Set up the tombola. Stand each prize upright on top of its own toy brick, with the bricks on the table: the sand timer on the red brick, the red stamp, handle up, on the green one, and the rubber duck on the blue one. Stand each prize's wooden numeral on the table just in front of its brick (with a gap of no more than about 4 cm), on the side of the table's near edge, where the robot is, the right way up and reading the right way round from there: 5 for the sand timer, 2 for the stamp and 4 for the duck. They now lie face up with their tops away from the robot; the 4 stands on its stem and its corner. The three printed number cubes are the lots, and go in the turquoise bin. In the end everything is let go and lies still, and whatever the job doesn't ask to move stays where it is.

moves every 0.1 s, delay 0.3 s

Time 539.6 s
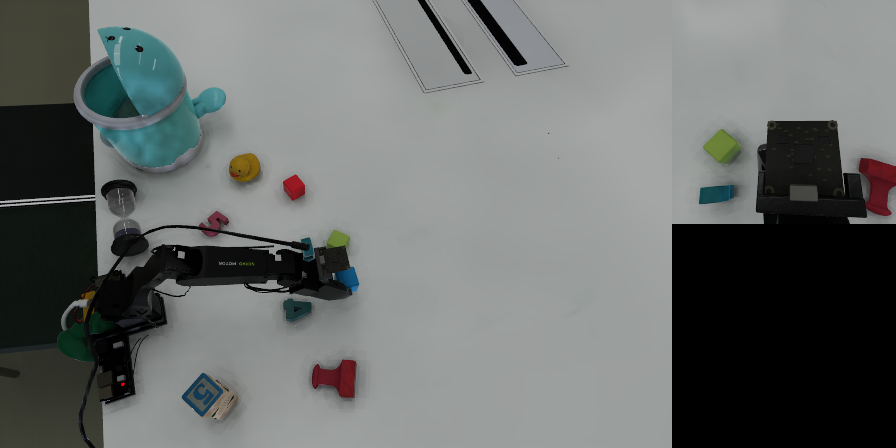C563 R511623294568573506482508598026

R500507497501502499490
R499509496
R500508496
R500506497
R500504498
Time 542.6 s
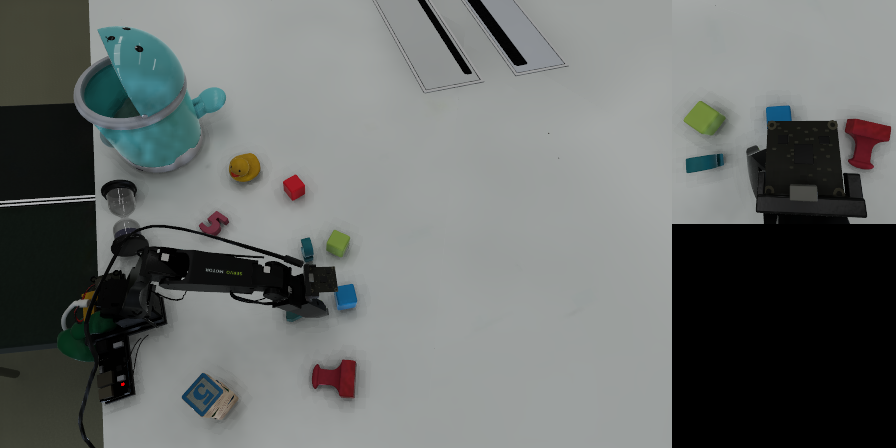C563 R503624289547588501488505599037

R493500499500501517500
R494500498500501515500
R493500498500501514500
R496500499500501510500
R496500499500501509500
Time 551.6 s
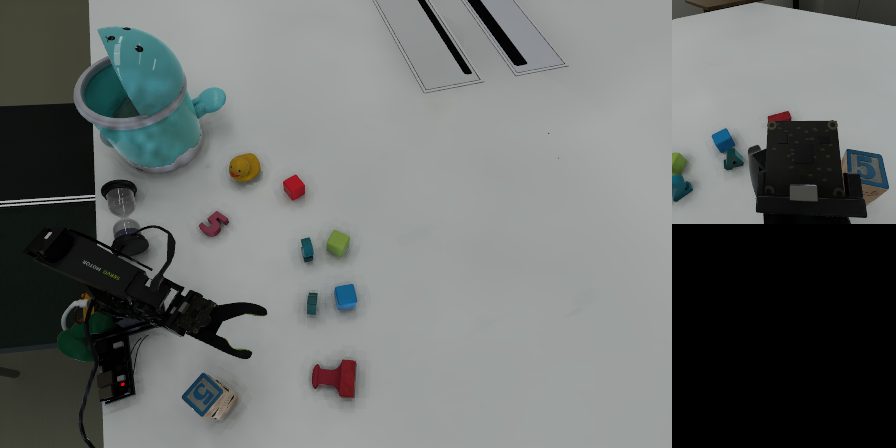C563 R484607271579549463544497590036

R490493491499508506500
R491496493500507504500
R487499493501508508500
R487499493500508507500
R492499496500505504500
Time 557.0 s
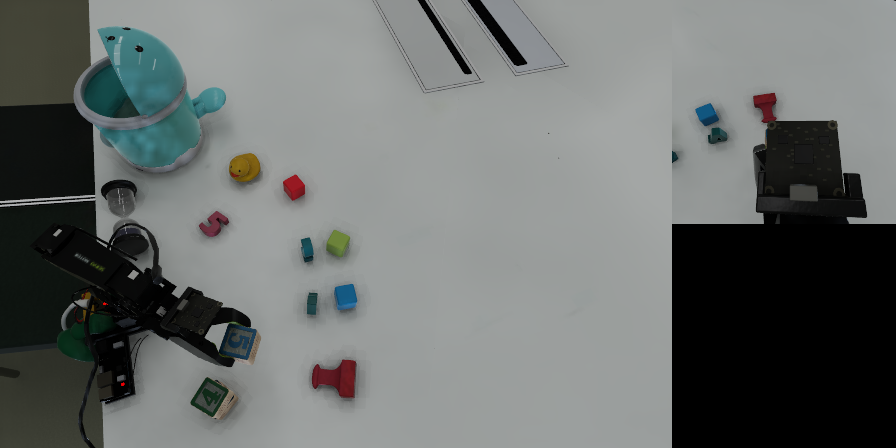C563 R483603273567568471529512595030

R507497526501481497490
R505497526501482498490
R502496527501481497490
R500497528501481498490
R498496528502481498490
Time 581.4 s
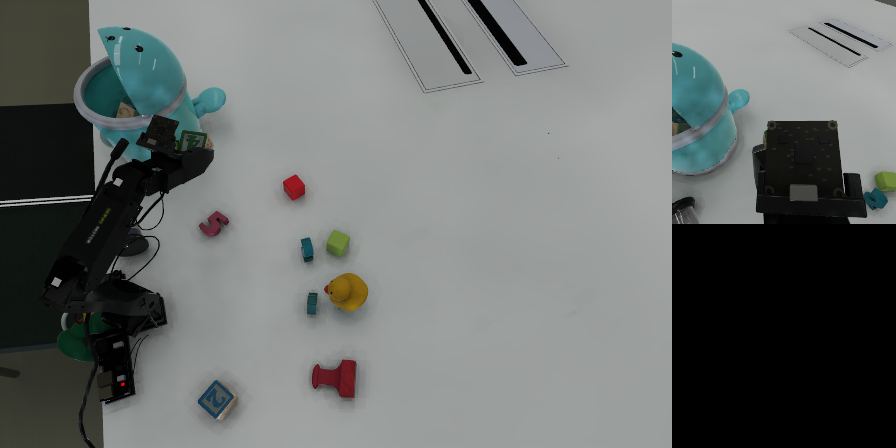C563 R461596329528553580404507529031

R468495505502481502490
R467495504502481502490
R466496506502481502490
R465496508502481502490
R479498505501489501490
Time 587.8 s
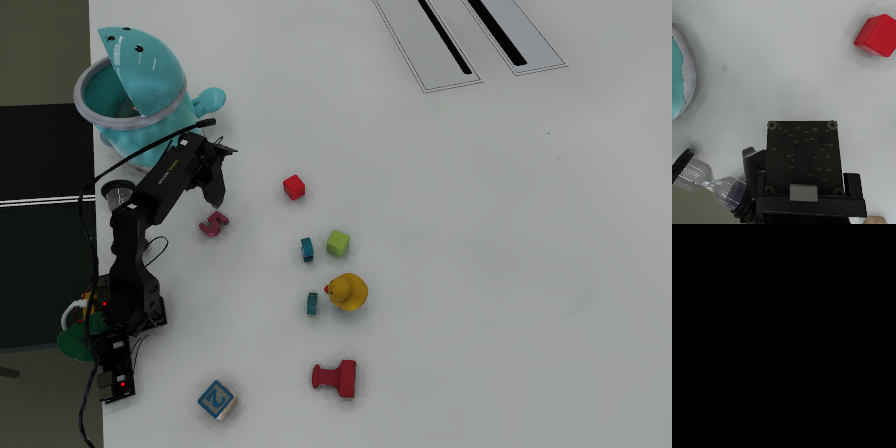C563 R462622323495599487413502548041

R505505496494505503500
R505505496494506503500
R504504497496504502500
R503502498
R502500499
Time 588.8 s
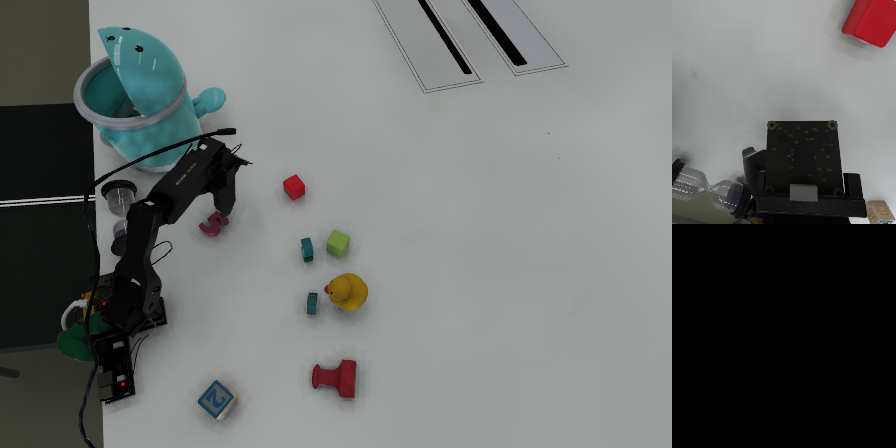C563 R464624321488597477417503556041

hold
R500506500
R500513500
R500514499
R500512499
R500509499
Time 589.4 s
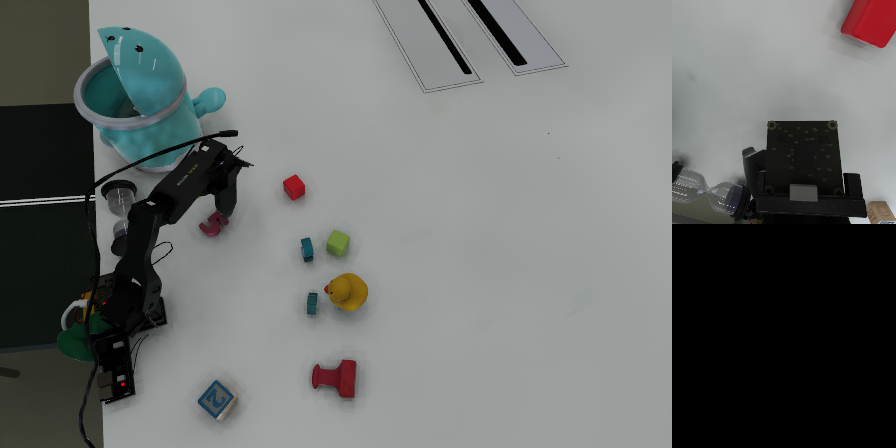C563 R464627321488596477418503556041

R500506499
R500503500500500500460
R500501500500500500460
R500501500501500500467
R500501500501500500478
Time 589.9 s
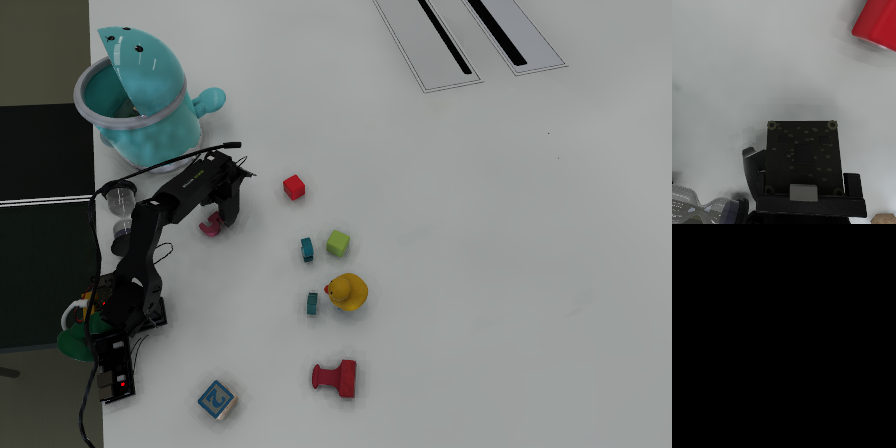C563 R464631321487596476418504557033

R500501500500501500478
R500501500500500500478
R499487499
R498472498
R500479500
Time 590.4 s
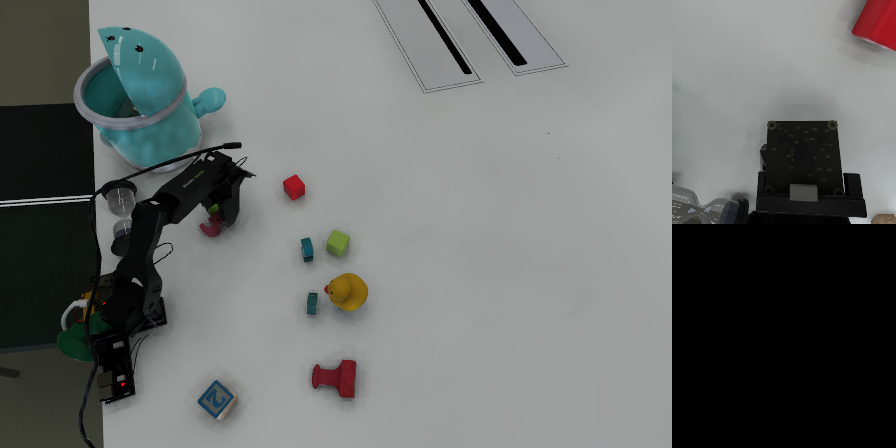C563 R464631321488596476418504557023

R501494502503500498490
R500498500
R500498500
hold
hold
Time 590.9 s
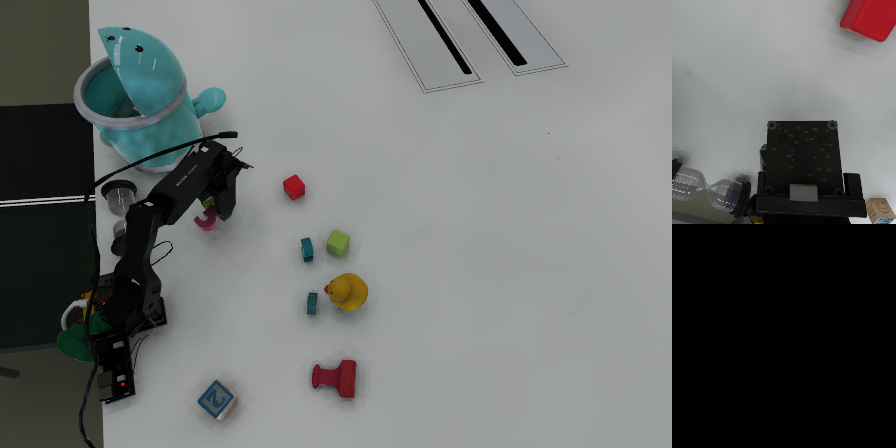C563 R464625320487596476418504557023

R502498502508500496490
R505498504515499493490
R507499503516500492490
R507499504515500492490
R506498504515499491490
R506498504516499491490
R507498503515500491490
R507498503515500490490
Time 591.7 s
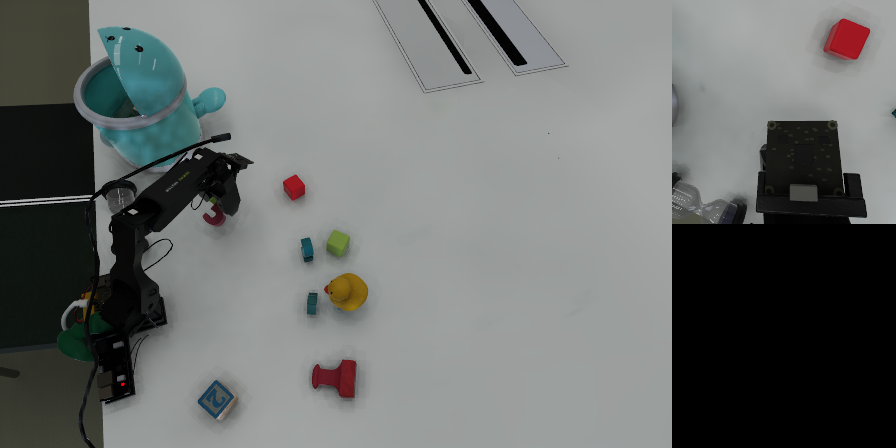C563 R467624323503600506418499557023

R507498503515499490490
R507499503514499490490
R507499503514500489490
R507498502514500489490
R507498502514500489490
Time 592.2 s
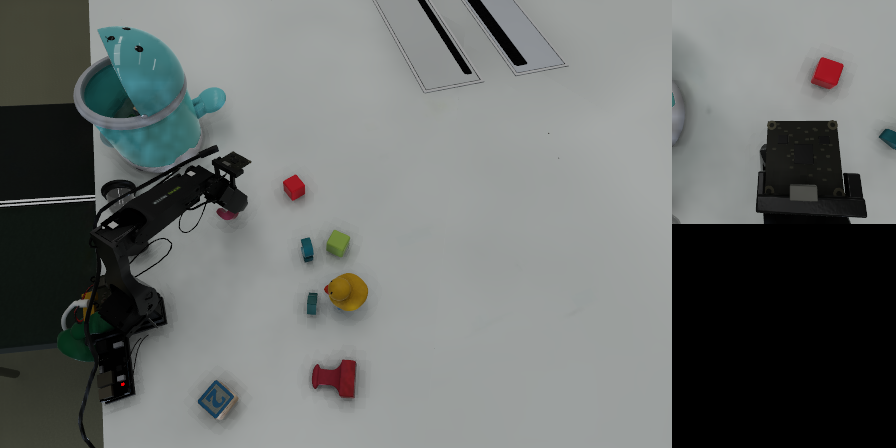C563 R471623326522591535417499556023

R507498502514500488490
R507499502513500489490
R508499502512501488490
R508498502512501488490
R507499502512501488490
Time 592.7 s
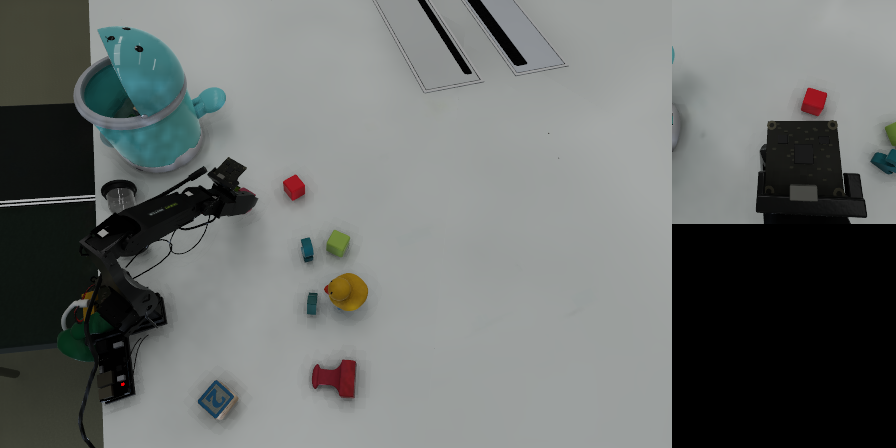C563 R476621327541571558417502556023

R507500502512501487490
R507500501511501488490
R507503501511501488490
R508507501510502487490
R504511500504501494490
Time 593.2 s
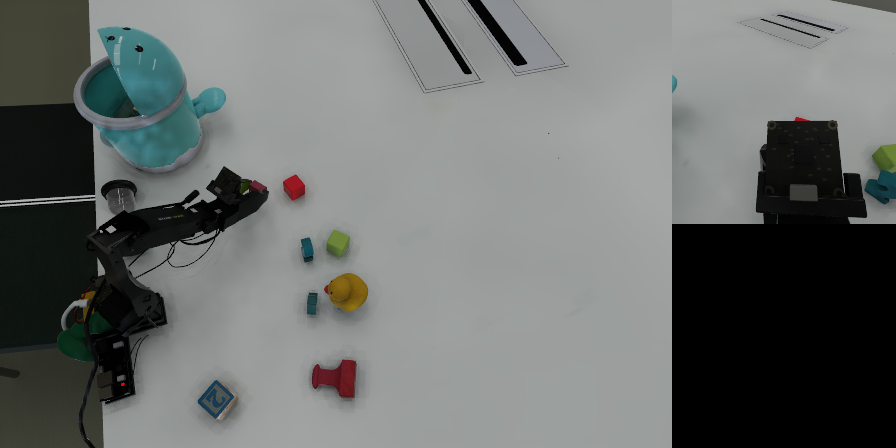C563 R480619329557540572420509559023

R501511500
R500508500
R500506500
R500505500
R500505500
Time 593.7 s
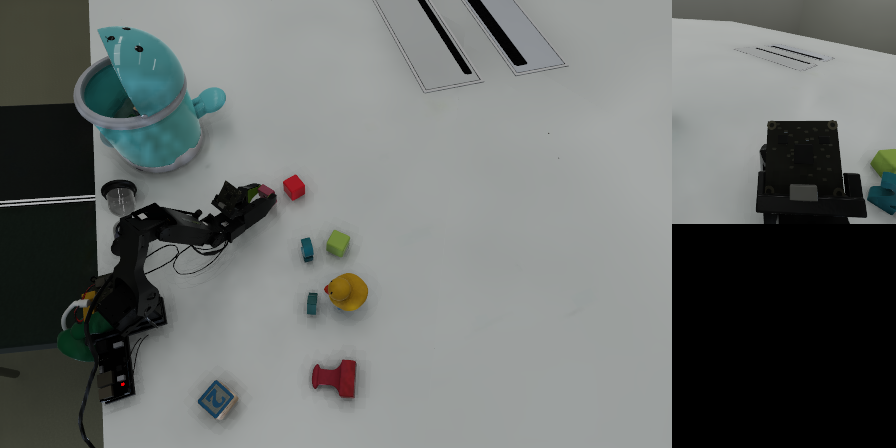C563 R482623329561527574422512561023

R500505500
R500506500
R500504500500500500516
R500503500499500501516
R499504500498500501514
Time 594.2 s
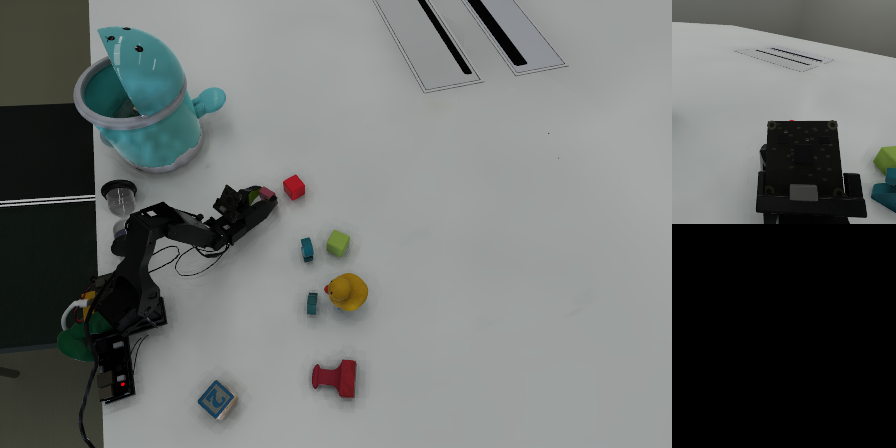C563 R482624330562523575422512561023

R500502500499500501507
hold
hold
hold
hold
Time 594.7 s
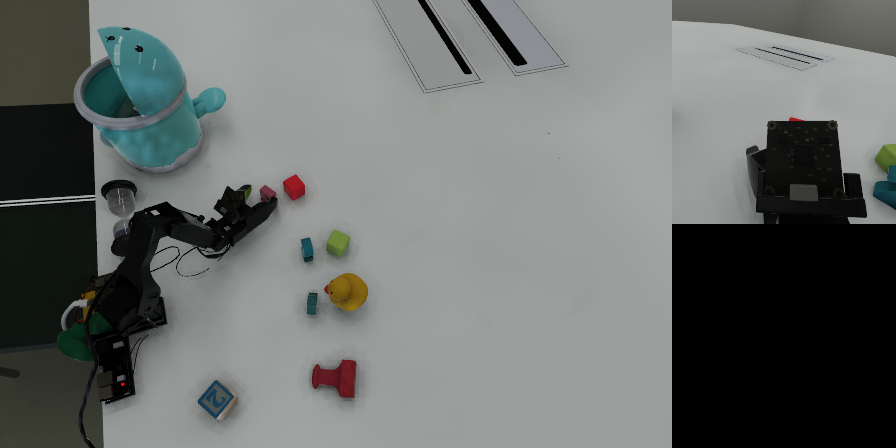C563 R482625329562525575422512561037

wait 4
R501500499
R502499498500501499500
R502499498500502500500
R502499498
R503499498500502499500
R503499498
R498494493
R492489489501501500500
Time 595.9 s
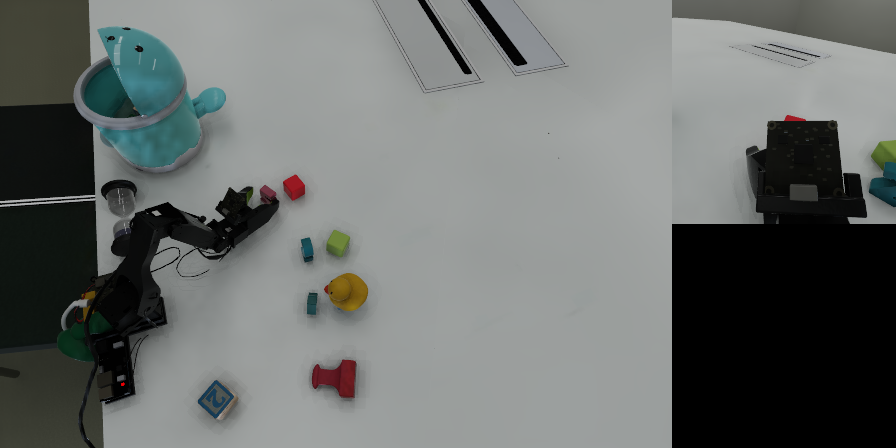C563 R483625329564526573423512563037

R496488480500506501500
R503488472498512501500
R508492471497516502500
R511496473497517503500
R512498473497518504500
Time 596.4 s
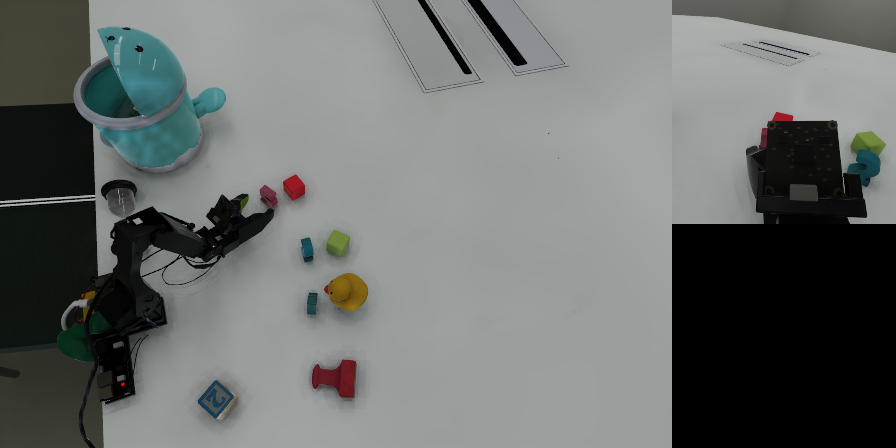C563 R482621320570529565430512570037

R511498473497518503500
R508498473497517503500
R506498473497517504500
R504498473498518504500
R502498473499518504500
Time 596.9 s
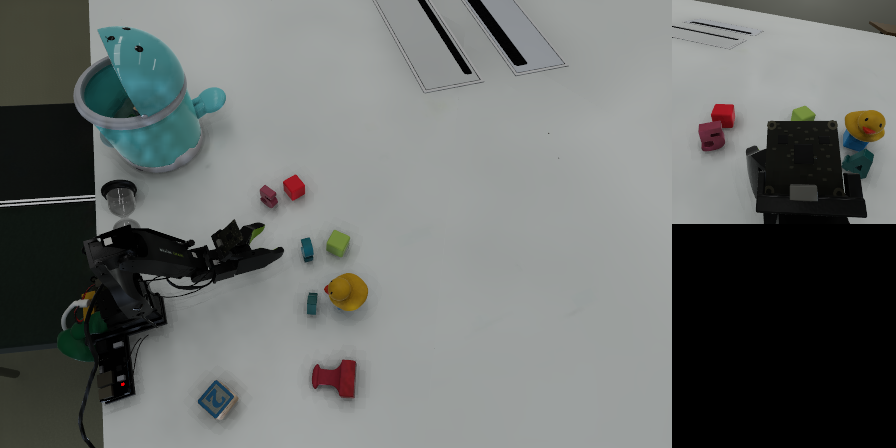C563 R488620305584539537455512589037

R500499474499517504500
R499498474499517504500
R497498474499517504500
R495498475499517504500
R493498476500517505500
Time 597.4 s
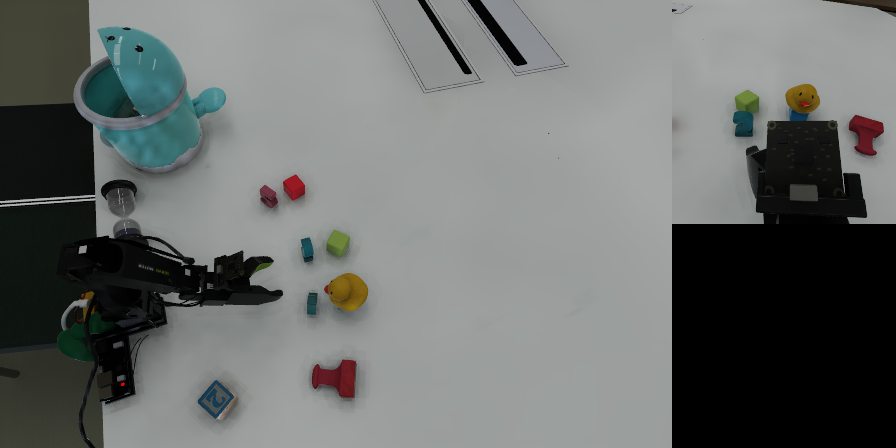C563 R489620291587549506486512598037

R492498477500518504500
R491498477500518503500
R490498478500518504500
R488498480501517504500
R487497481501517503500
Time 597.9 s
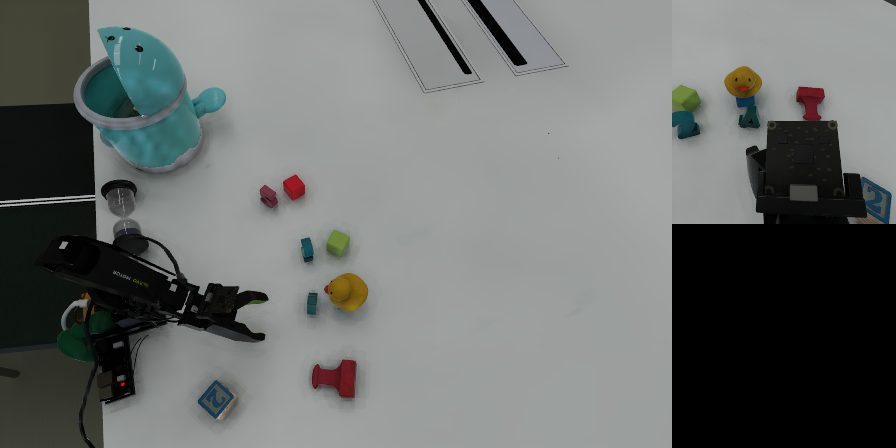C563 R485620278579557478518513598037

R486497482501517504500
R485497484501517503500
R492498491500510500500
R493498493500508501505
R489498491501511502505
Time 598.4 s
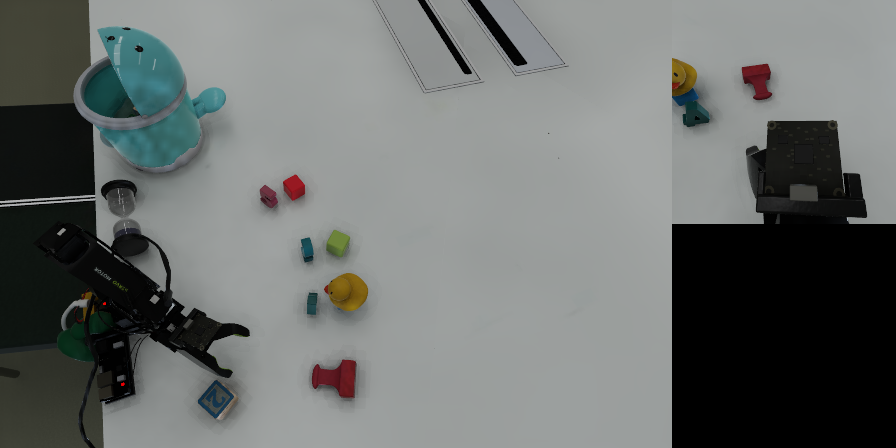C563 R477620268561566457547513587037

R490497491500511501500
R495498495500506500500
R496498497500505500500
R494499496500506501500
R494498495500506501500
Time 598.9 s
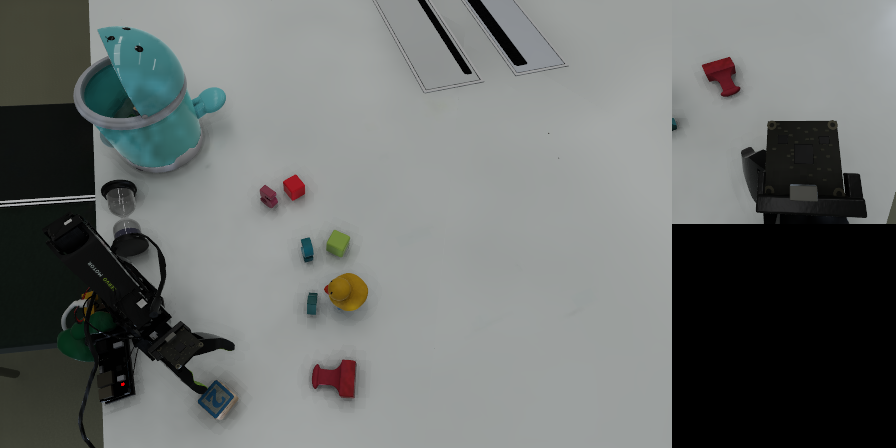C563 R473620265552569450560513579042

R494498496500506501500
R494498496500506500500
R495498497500505500500
R498498498
R500498499
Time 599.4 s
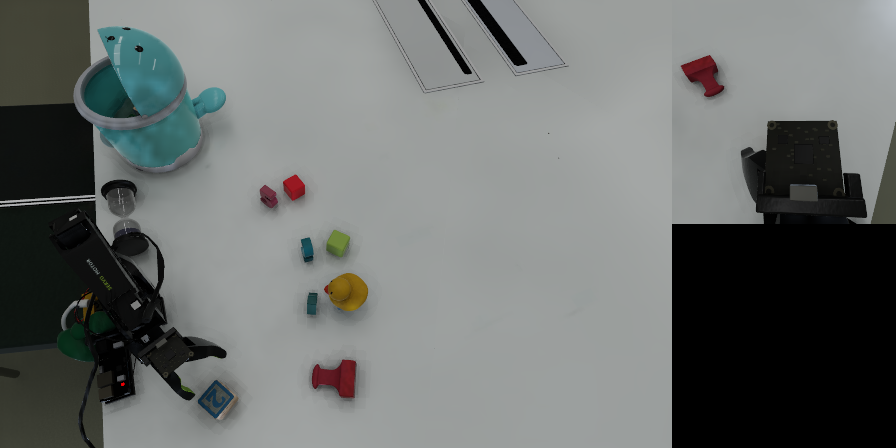C563 R469620263544572447568512572042

hold
hold
R503507495
R506515492
R505520493503500502500
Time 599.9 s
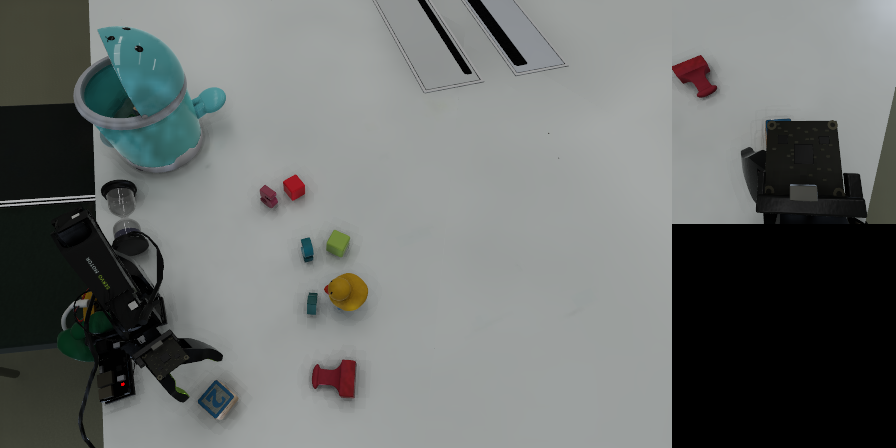C563 R469620262543572445570512571042

R504518494
R503513496
R502508498
R501504499500500500460
R500501499500500500460
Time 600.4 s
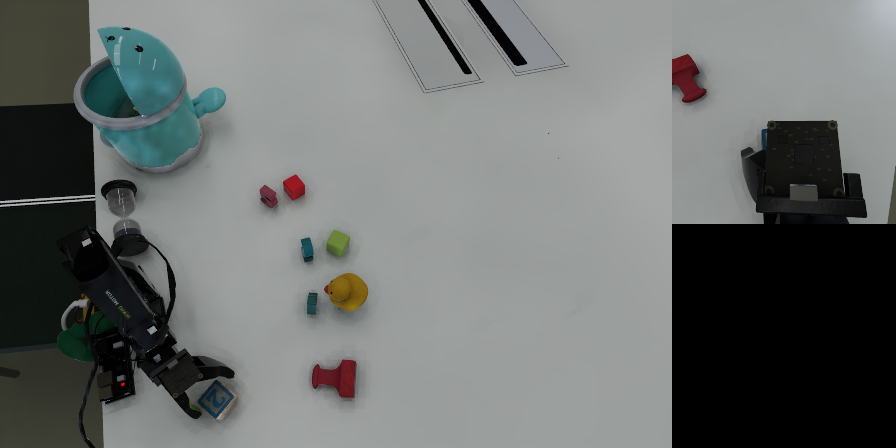C563 R472627258543572445570513571042

R500500500500500500466
R500500500500500499470
R500500500500500500470
R500500500500500500470
R499486501
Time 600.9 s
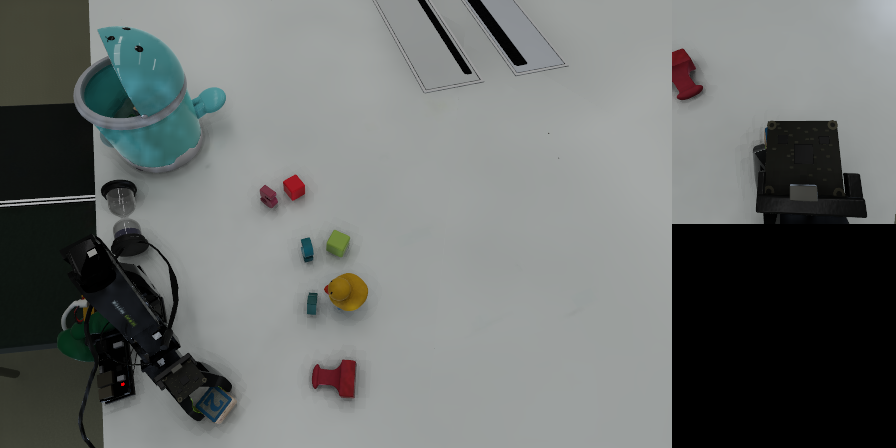C563 R472628258543572445570513570031

R499472502
R501477499496500497490
R502491498496500497490
hold
hold
R507497505499493499490
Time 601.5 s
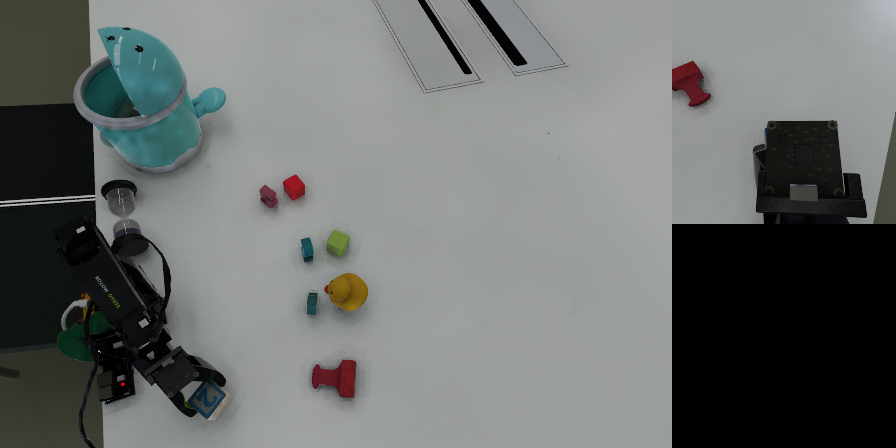C563 R471621259542573446570513571031

R514495511499486498490
R519492515498482497490
R520491518498480497490
R518490520499480496490
R517490521499480496490
R515491522499480496490
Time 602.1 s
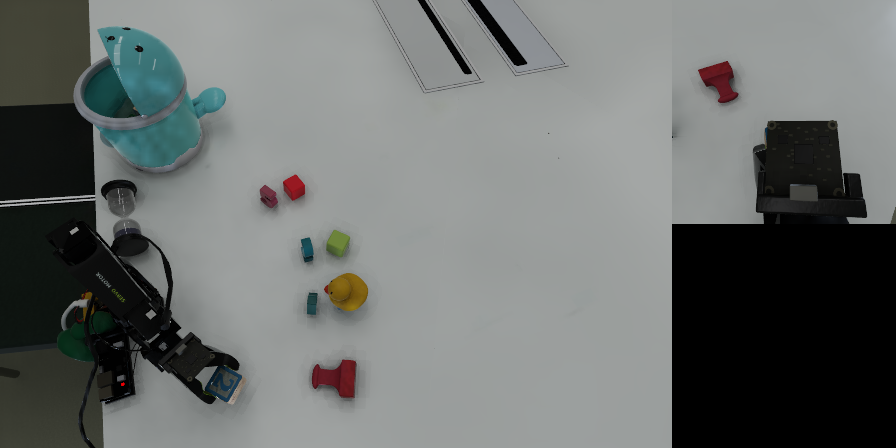C563 R478619264555571456551513585031

R514491524500480496490
R512491526501480496490
R510490526500480496490
R507490527500480496490
R506490528501481496490
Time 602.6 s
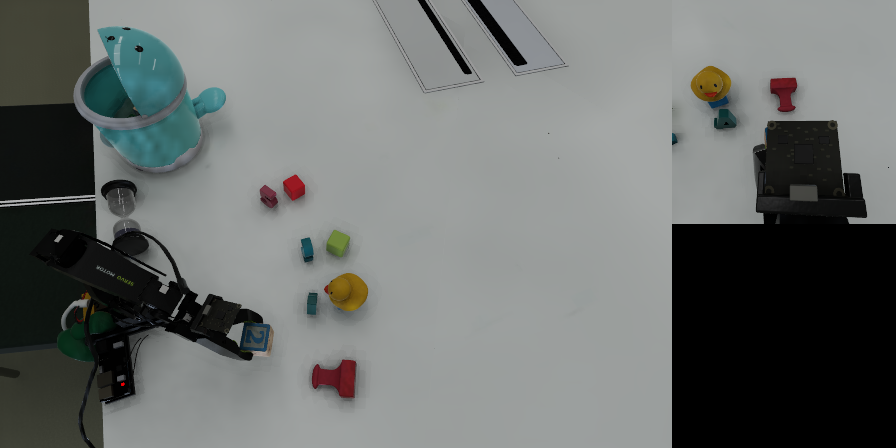C563 R485615277570568479518511598031

R504491528502481497490
R502491528501480496490
R499491529501480497490
R497491530502480498490
R495491529503480497490
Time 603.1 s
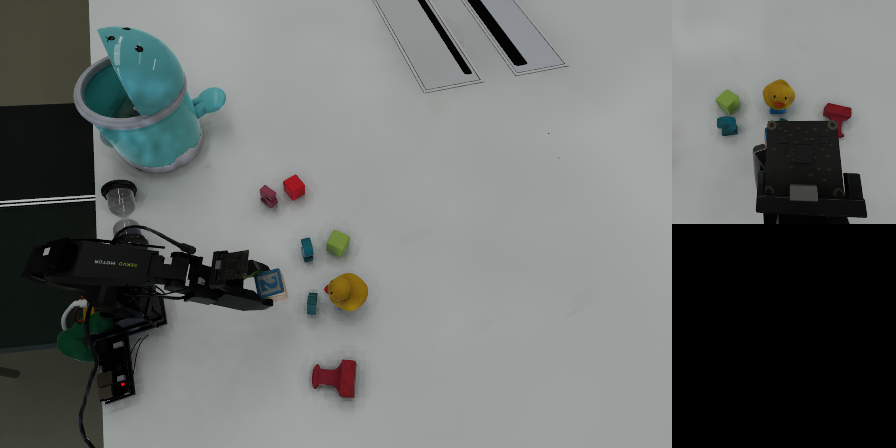C563 R488611291576564506483510598031

R492491528503481497490
R489491528503480498490
R488491528502480498490
R486491527503480498490
R484492526503481499490
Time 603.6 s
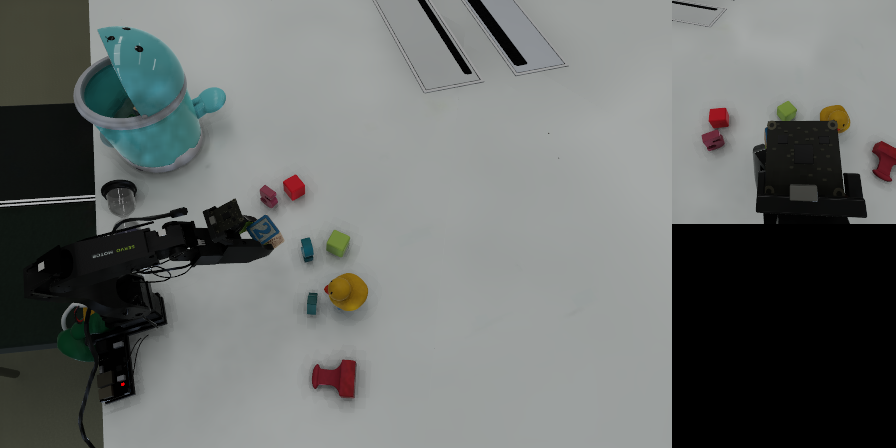C563 R484607306571561535450509586031

R482492524503480499490
R480492523503480499490
R477491522503480500490
R476491521503480500490
R475491518503480499490
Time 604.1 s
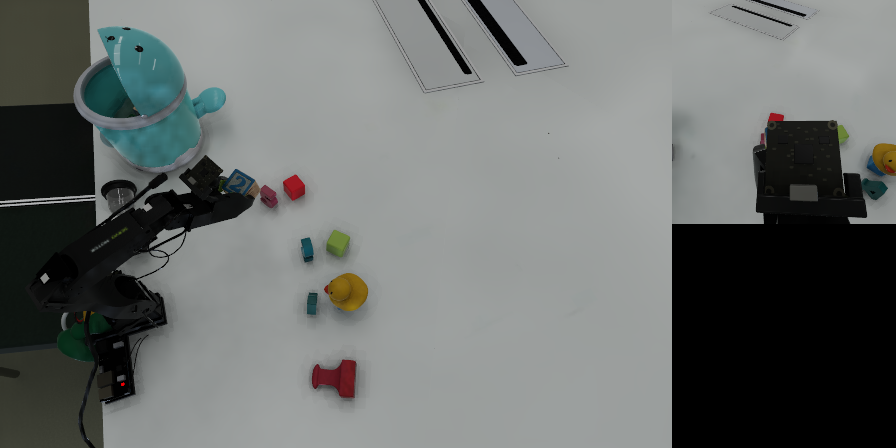C563 R475602319555557561423507563031

R473492516503480500490
R471492515504480501490
R470491513504480501490
R470491510503480501490
R469491508503480501490
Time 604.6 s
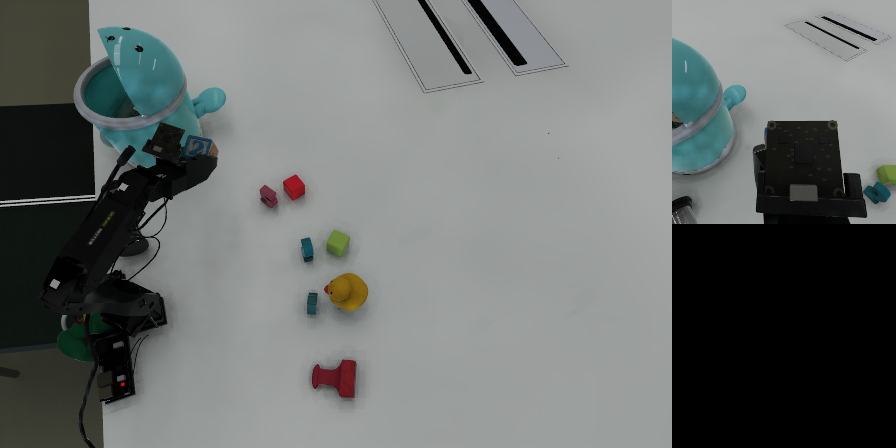C563 R462598328529554579405505531031

R467492505503480501490
R467491504503480501490
R466492505503480502490
R464491507504481502490
R479495504502489501490
